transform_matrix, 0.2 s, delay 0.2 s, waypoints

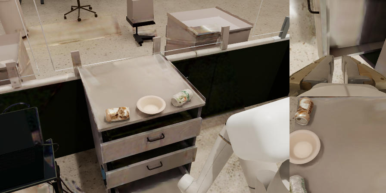R 457 -73 349, 38 -22 -90, 92 2 39, 10. Camera -124 418 1554, 74 -30 -60, -38 -93 0
matrix: 0.066 0.922 0.382 0.457 0.974 0.024 -0.224 -0.073 -0.216 0.387 -0.897 0.349; gripper: 0.010

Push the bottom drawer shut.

matrix: 0.033 0.938 0.346 0.422 0.987 0.024 -0.161 -0.075 -0.159 0.347 -0.924 0.238
